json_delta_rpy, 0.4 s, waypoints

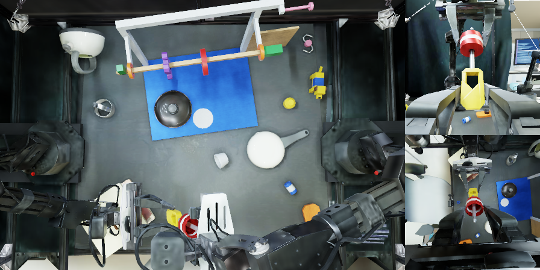R -143 13 327, -3 47 -88, 100 0 -3, 42. L -145 69 244, 0 -94 34, -100 0 -1, 32. Camera 3 -10 870, 6 1 -100, 0 -100 -1

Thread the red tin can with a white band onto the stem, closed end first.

{"right": {"position": {"x": 0.6, "y": 10.3, "z": -19.8}, "rotation": {"roll": -0.7, "pitch": -0.4, "yaw": 0.0}, "grip": 0.47}, "left": {"rotation": {"roll": -0.1, "pitch": 0.0, "yaw": 0.0}, "grip": 0.32}}
